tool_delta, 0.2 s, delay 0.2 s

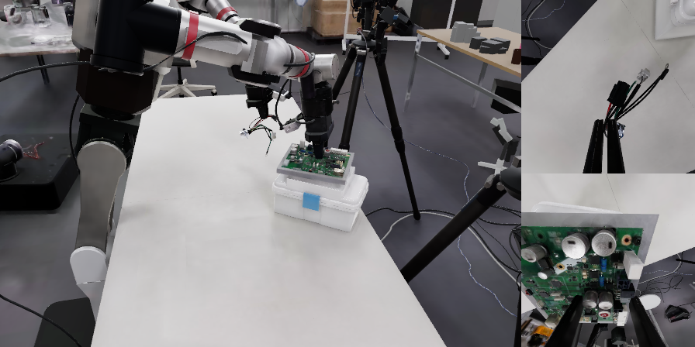R 181 562 1084, 16 99 -4, 32 -2 95, 61. L 11 564 1344, 20 98 -1, -49 9 -87, 3. Camera 749, 0 51 86, 100 0 0

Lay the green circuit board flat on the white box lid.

R502501509500500500480 L509496498501506505497
